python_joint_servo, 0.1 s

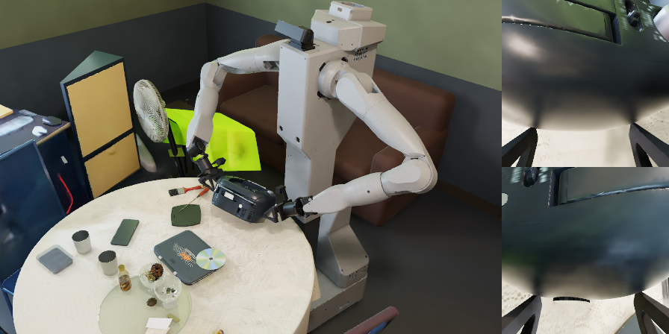R joints -51 -59 90 98 -15 19 38, 440 -123 126, -9 78 -62, 87 37 32, 75. L joints 13 72 -68 -117 20 -4 6, 336 151 118, 37 -76 -53, -93 -29 -24, 75. Camera 1220 1334 1364, -46 -69 -56, -83 55 0
right.servo_j([-0.891, -1.037, 1.579, 1.705, -0.263, 0.324, 0.666])
right.gripper.move(0.075)
left.servo_j([0.229, 1.250, -1.184, -2.036, 0.356, -0.062, 0.110])
left.gripper.move(0.075)

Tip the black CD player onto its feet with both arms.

right.servo_j([-0.879, -1.026, 1.563, 1.728, -0.381, 0.322, 0.733])
right.gripper.move(0.072)
left.servo_j([0.265, 1.202, -1.166, -2.035, 0.447, -0.081, 0.201])
left.gripper.move(0.074)
